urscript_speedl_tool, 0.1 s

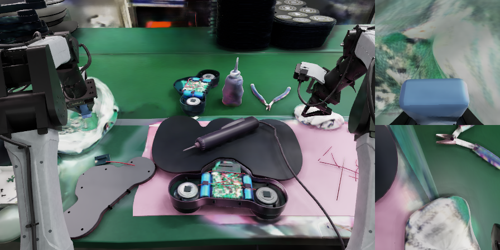R 347 464 649, -34 87 35, 39 -21 90, 98. L -326 476 653, -9 94 32, 95 -1 32, 29. Camera 541, -2 64 76, 100 3 0

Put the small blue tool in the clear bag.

speedl(in_tool([0.000, 0.000, 0.000, 0.00, 0.00, 0.00]), a=5) # right
rq_move(2) # right
speedl(in_tool([-0.022, -0.001, 0.043, 0.01, -0.05, 0.00]), a=5) # left
rq_move(221) # left
